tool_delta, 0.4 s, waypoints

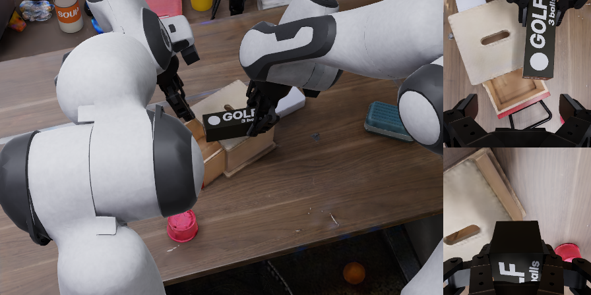R 63 1044 855, -34 94 -9, 19 -3 -98, 39. L -76 974 852, 34 94 8, 29 -2 -96, 85. Camera 1212, 0 80 60, 100 0 0

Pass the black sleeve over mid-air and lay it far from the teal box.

R454470506499501490461 L498498536502499499493
